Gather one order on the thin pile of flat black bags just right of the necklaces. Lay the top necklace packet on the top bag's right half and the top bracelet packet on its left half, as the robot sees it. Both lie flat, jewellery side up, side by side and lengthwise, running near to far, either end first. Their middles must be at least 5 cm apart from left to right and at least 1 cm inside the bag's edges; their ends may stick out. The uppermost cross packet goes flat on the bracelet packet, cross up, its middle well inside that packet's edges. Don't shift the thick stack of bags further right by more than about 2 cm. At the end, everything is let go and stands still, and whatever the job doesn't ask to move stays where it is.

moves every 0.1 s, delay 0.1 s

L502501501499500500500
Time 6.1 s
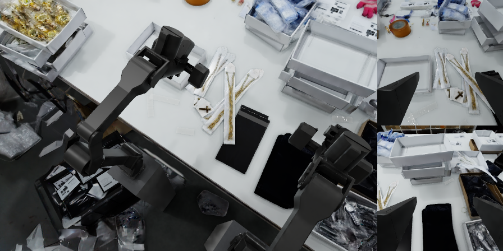C569 R590681305547562563580501439086 L499687374545567559579502438087

L506504503496499500500
L512509505491497500500
L518514507487495500500
L523520508484494501500
L527525508482493502500
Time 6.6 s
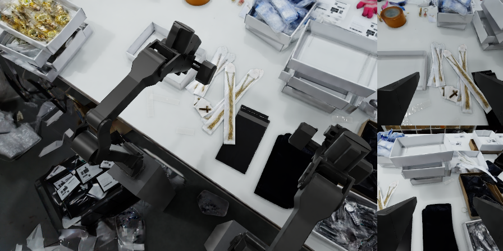C569 R590681305547562563580501439086 L504692376542575551581494442086

L530530508480491503500
L532536506479490505500
L533541504478488506500
L532545501479487507500
L531547498480487509500
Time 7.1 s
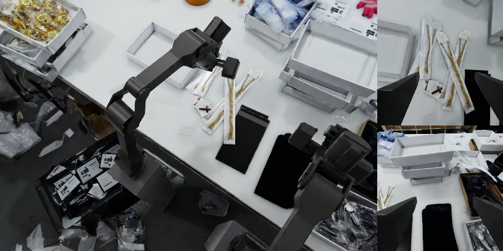C569 R590681305547562563580501439086 L519710378527592527591485461086

L528548495482487510500
L523547493484487510500
L519544491487488510500
L516539490489490510500
L512533491492492509500
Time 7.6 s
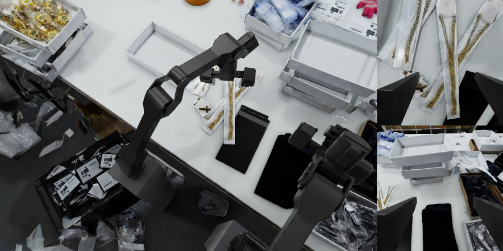C569 R590681305547562563580501439086 L531734375506600504599495485086

L507525493494494507500
L504515496497496504500
L502505498
hold
hold
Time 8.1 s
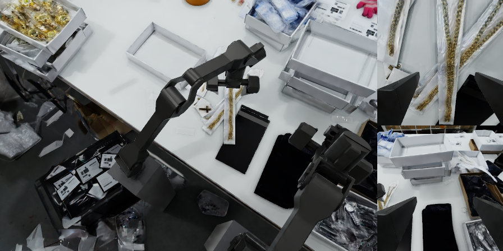C569 R590681305547562563580501439086 L534743371497600497600503493086

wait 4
L500506502500500500467
L503511502500500500467
L503513502500500500480
L502513502
L502511502
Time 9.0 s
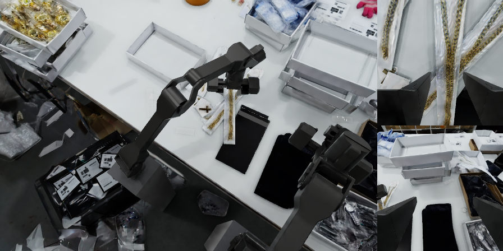C569 R590681305547562563580501439086 L535746372497600497600503493052

L502509502
L501508500
L500507500
L500506500
L500504500
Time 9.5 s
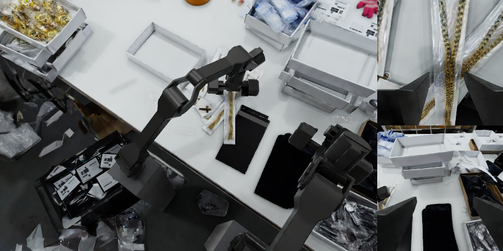C569 R590681305547562563580501439086 L535750372497600497600503493052

L500503500500499501478
L500502500500499501478
L499502500499500500489
L499502500499500500492
L499502499500500500492
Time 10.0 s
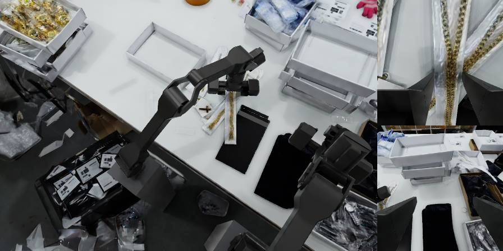C569 R590681305547562563580501439086 L535751373497600497600503494039

L500501500500500500492
L500495500
L500489500
L500485500
L501483500
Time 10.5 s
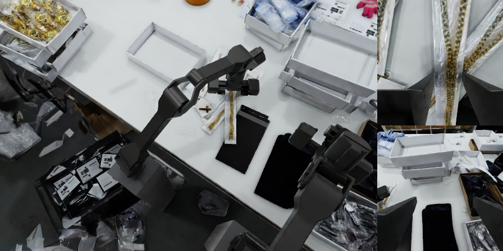C569 R590681305547562563580501439086 L535749373496600497600503494039

L501486500
L501493500
L501496500
L501498500
hold
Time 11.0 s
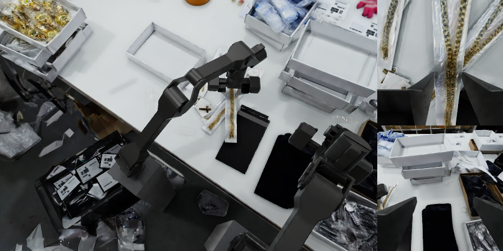C569 R590681305547562563580501439086 L535745373496600497600503494039

L501498500
L501498500
L500498501
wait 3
L506500491500503500490
L521500469500510500490
L536500440500519500490
L542501419500525500490
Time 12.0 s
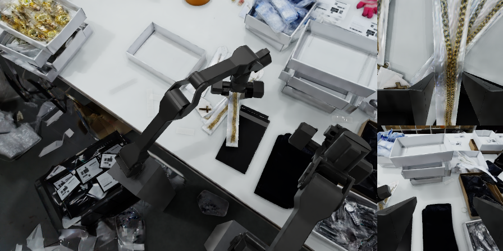C569 R590681305547562563580501439086 L540745365496600497599503485038

L537501412500526500490
L527502421500523500490
L515501447500515500490
L505500479501506500490
L501500497
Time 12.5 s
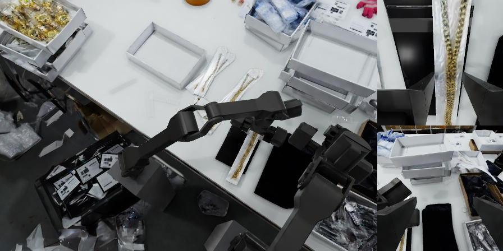C569 R590681305547562563580501439086 L553746330496600498587503451038

L499500502
hold
hold
hold
hold
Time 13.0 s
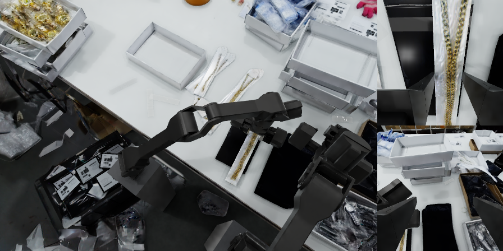C569 R590681305547562563580501439086 L553746330496600499587503451038

L503504502
L506507502
L506509502
L505508501
L504507501
L502506500
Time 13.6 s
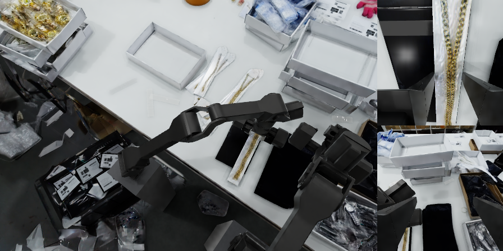C569 R590681305547562563580501439086 L555749331496600499587503451038

L501505500
L500503500499501500516
L499502500499501501516
L499501500500500500512
hold
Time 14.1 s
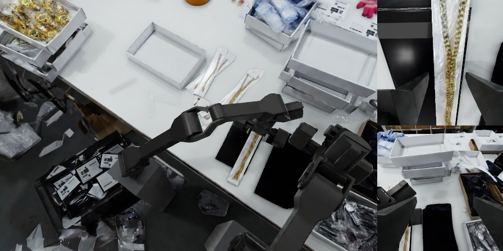C569 R590681305547562563580501439086 L556750331496600499587503451054

hold
hold
hold
L500494500
L501488499
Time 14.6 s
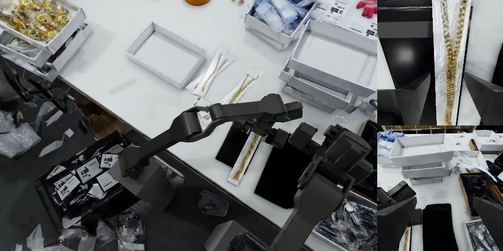C569 R590681305547562563580501439086 L556750331496600499587503451052

L500484500
L500484500
L499489500
L500495500
hold
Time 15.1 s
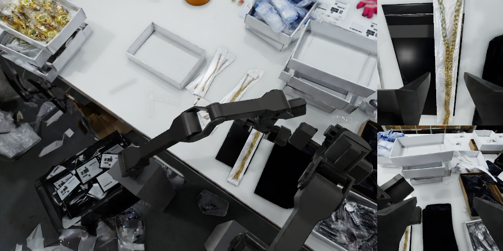C569 R590681305547562563580501439086 L556744331496600499587503451052

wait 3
L498501508
L490501531
L478500561500499500500
L463501584
L449501594500498500500
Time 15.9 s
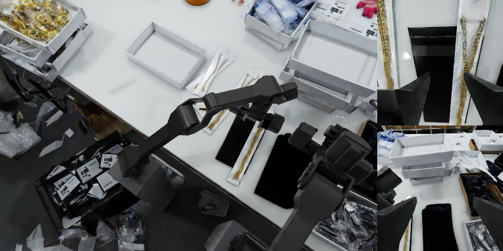C569 R590681305547562563580501439086 L550744347496600498587502452052

L436502595
L430501586500498500500
L431501571
L442500552
L462501530
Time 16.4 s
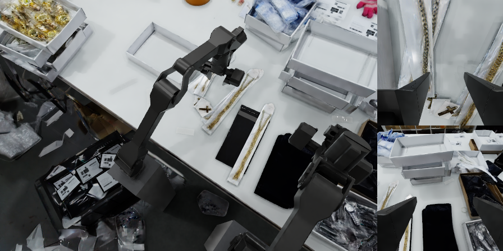C569 R590681305547562563580501439086 L520745389498600497589501455052

L485500512
L498500502
hold
hold
hold
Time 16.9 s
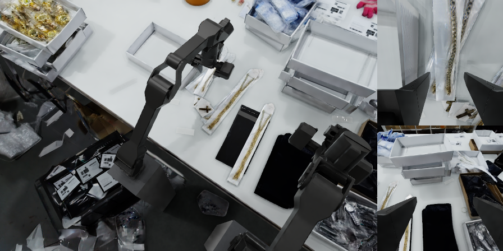C569 R590681305547562563580501439086 L513745394498600497589500454052

hold
L500506500
L499510500
L500512500
L500511500
L501507500
L500506500
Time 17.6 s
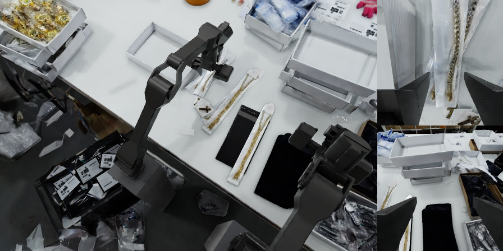C569 R590681305547562563580501439086 L513749394498600497589500454052

L499507500
L500506500
L501504500
L500503499500500501478
L499502500500500501478
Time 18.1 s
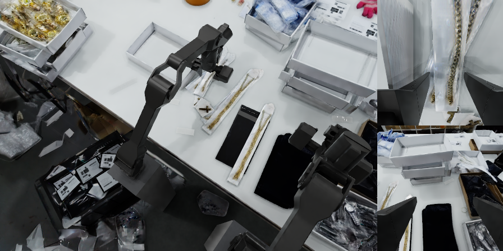C569 R590681305547562563580501439086 L513751394498600497589501454047

L500503500499500500489
L501502499499500500492
L500502499499500500492
L500502499500500500492
L500496499
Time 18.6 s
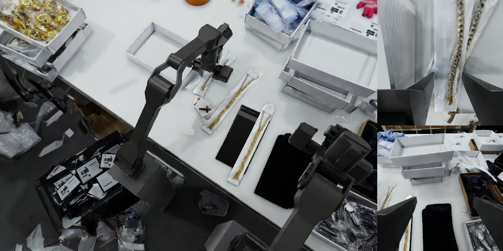C569 R590681305547562563580501439086 L513751395497600497589501454039

L500490499
L501486499
L500483500
L500486501
L500493502
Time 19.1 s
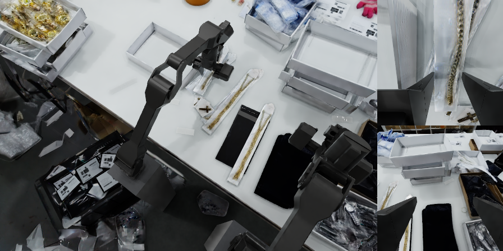C569 R590681305547562563580501439086 L513747394497600497589501454039

L501497501
hold
hold
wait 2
L506499493
L521498474
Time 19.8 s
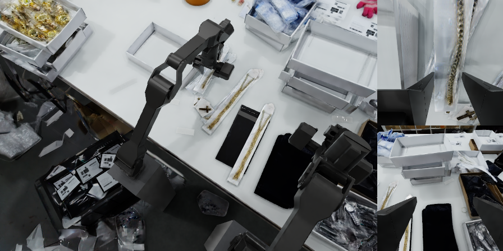C569 R590681305547562563580501439086 L514745394497600497589501454039

L537498447
L547498422
L545499404
L534500395
L521502396500501500490
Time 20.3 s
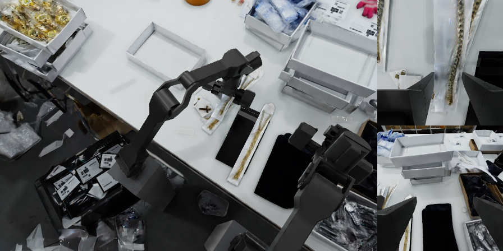C569 R590681305547562563580501439086 L531744360496600498588502453039

L507504407
L498503429
L496502457
L497501484
L499500498
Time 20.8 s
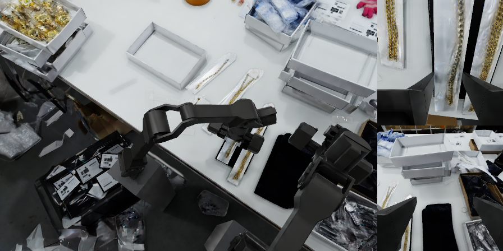C569 R590681305547562563580501439086 L533745324496600499588503453039

hold
hold
hold
L500504501
L499508502
L499510503
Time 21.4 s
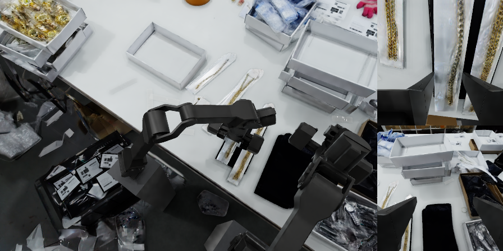C569 R590681305547562563580501439086 L533746324496600499588503453039

L499510502
L499506501
L499505501
L500505500
L500504500500500500517
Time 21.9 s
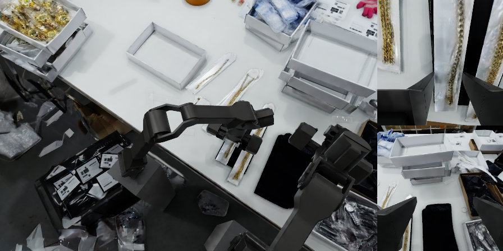C569 R590681305547562563580501439086 L533749325496600499588503453039

L500502500500500500517
L499501500500500500512
hold
hold
hold
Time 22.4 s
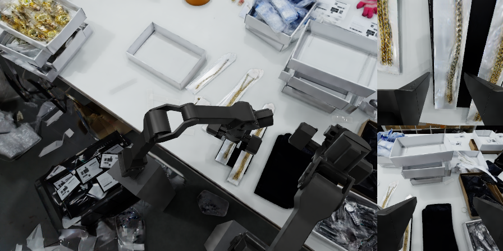C569 R590681305547562563580501439086 L533750325496600499588503453053

hold
L500494500
L500488500
L500484500
L500484500
L501489500
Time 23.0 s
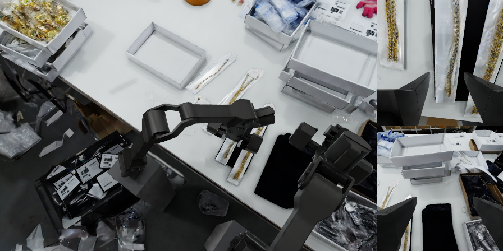C569 R590681305547562563580501439086 L533745325496600499588503453053

L501495501
hold
hold
hold
L499500502500501500500
L497500507500503500500
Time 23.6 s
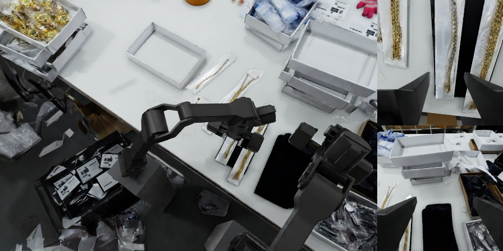C569 R590681305547562563580501439086 L533743325496600499588503453053

L494500514500506500500
L491501521500508500500
L488502525500510500500
L485502529500512500500
L482501532500514500500
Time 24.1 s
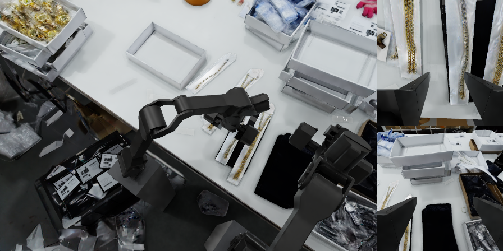C569 R590681305547562563580501439086 L529744334497600499581502442053

L479501533500515501500
L477501532500514500500
L476502531500514500500
L476502529500514500500
L477501526500513500500
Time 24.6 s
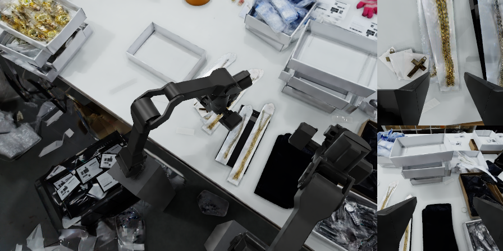C569 R590681305547562563580501439086 L519744351497600498565500424053

L479501522500512500500
L482501518500510500500
L487501513500507500500
L492501507500504500500
L497500502
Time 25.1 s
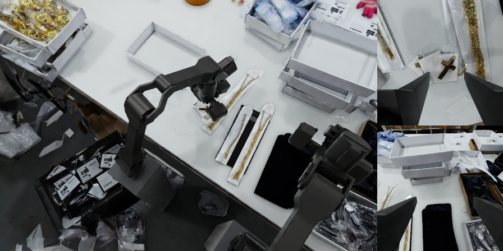C569 R590681305547562563580501439086 L510745360498600498551499414053

L499500500
hold
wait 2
L501506499500499503500
L502510499501498505500
L501512499501497506500
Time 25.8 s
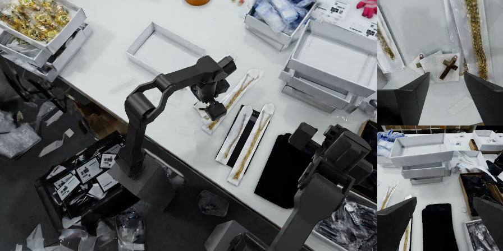C569 R590681305547562563580501439086 L510746360496600498551500414053

L501510499501497505500
L502508499501498504500
L500507500
L500507500
L499505500
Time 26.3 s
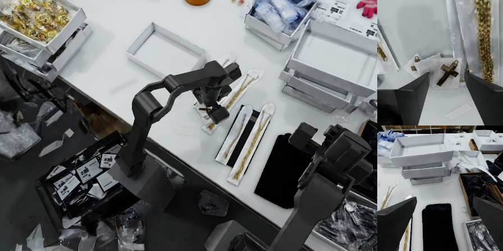C569 R590681305547562563580501439086 L510750360489599499553505416053

L499504500
L500503500500500500478
L499502499500500500478
L499502499500500500488
L500502498499500500491
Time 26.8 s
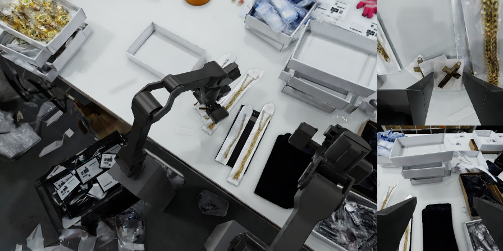C569 R590681305547562563580501439086 L510751361489599501554507416040

L499503498499500500491
L500502499499500500491
L499496499
L500489499
L500486499
L500484500
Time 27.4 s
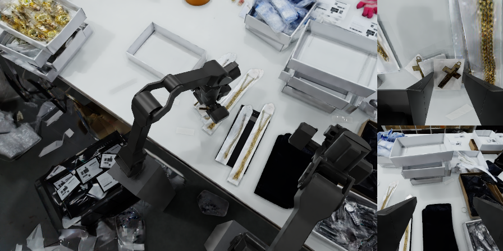C569 R590681305547562563580501439086 L510749360489599499554505416040

L501488501
L501493501
L501497501
hold
hold
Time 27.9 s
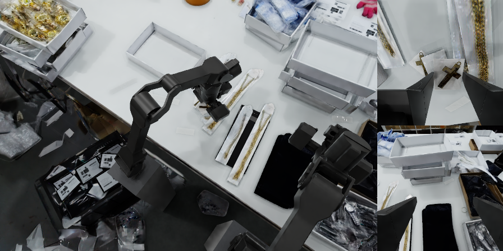C569 R590681305547562563580501439086 L510745360489599499554505416040

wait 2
L502499499501499500490
L508499496500496499490
L516500491500493499490
L524500486500490498490
L529500481499487497490
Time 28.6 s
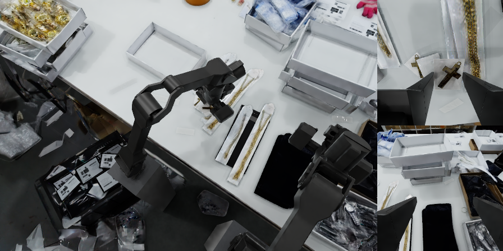C569 R590681305547562563580501439086 L514745358490599499559505419040

L532499477499485497490
L533499473498484498490
L533499472498483498490
L531500472498484498490
L527500472498486498490
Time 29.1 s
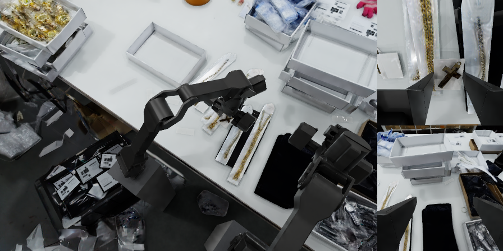C569 R590681305547562563580501439086 L530745345494600496578502438040

L522500475498488499490
L516500481498491500490
L509500489499494500490
L504500496
hold
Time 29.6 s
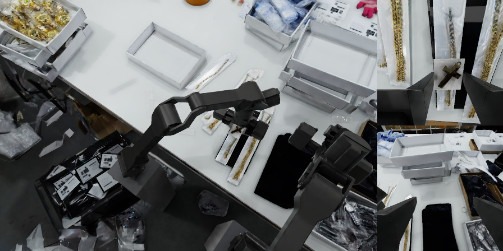C569 R590681305547562563580501439086 L538745335495600493587501451040

hold
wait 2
L500505500
L500509499
L499510499
L500509499
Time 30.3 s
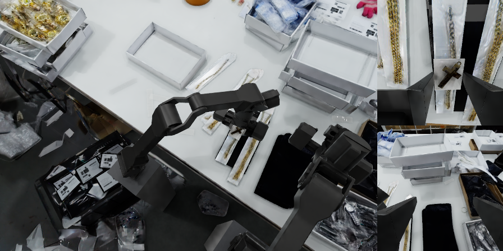C569 R590681305547562563580501439086 L538747335495600493587501451040

L500506500
L500504500
L500504500
L499504500500500500516
L499502500500500500516
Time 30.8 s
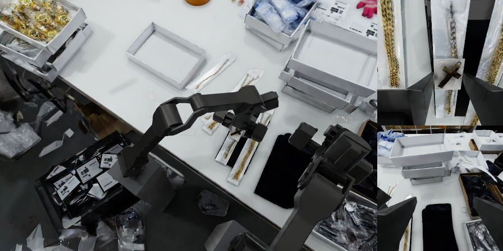C569 R590681305547562563580501439086 L538750335496600493587501451041

L500500500500500500512
hold
hold
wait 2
L500494500
L500488500
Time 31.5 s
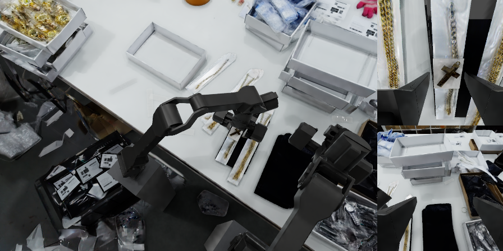C569 R590681305547562563580501439086 L538750335496600493587500451054

L500484500
L500485500
L499489500
L500495500
hold
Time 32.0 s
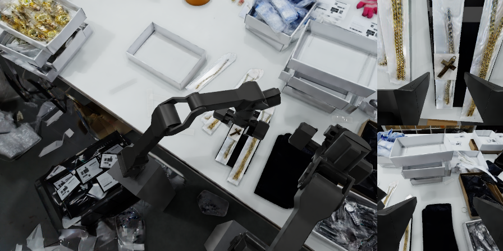C569 R590681305547562563580501439086 L538744335496600493587500451054

hold
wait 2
L502485498505501498500
L504452493516501494500
L504425489524500490500
L501432490521499490500
